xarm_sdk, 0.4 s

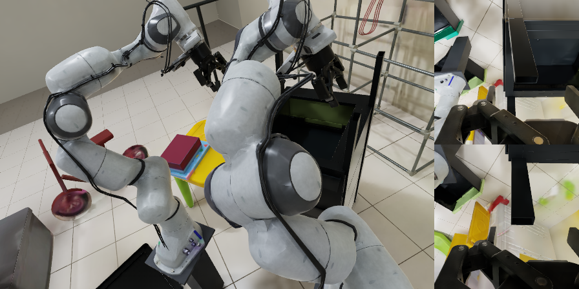R 384 -182 986, -3 -47 -88, 100 -8 0, 88. L 420 231 978, -3 -47 -88, 100 -8 1, 88. Camera -301 -276 1455, 57 50 -65, 47 -85 -23
right.set_servo_cartesian([383.9, -182.1, 985.6, 179.8, 27.9, 85.5])
right.set_gripper_position(850)
left.set_servo_cartesian([420.0, 230.8, 978.2, 179.5, 27.9, 85.3])
left.set_gripper_position(844)

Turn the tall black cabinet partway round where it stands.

right.set_servo_cartesian([378.8, -200.7, 950.2, 179.8, 27.8, 85.3])
left.set_servo_cartesian([424.8, 211.3, 944.0, 179.7, 28.0, 85.1])
